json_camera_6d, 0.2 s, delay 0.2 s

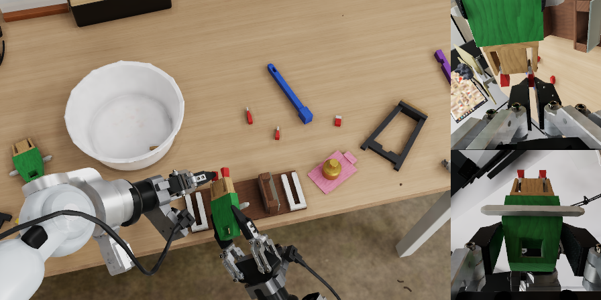R -1 108 912, -51 -86 -4, -65 35 67, 52. L -26 44 942, 67 -18 72, -65 33 69, 7. Camera 1010, 0 -45 -89
{"right": {"position": [-0.001, 0.108, 0.912], "rotation": [0.563, -0.368, 0.740, -0.651, 0.354, 0.671], "gripper": 0.052}, "left": {"position": [-0.026, 0.044, 0.942], "rotation": [0.360, 0.927, -0.104, -0.647, 0.328, 0.688], "gripper": 0.007}}

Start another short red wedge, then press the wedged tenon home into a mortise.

{"right": {"position": [-0.001, 0.108, 0.912], "rotation": [0.563, -0.368, 0.740, -0.652, 0.353, 0.671], "gripper": 0.011}, "left": {"position": [-0.025, 0.047, 0.941], "rotation": [0.359, 0.927, -0.104, -0.647, 0.328, 0.688], "gripper": 0.000}}
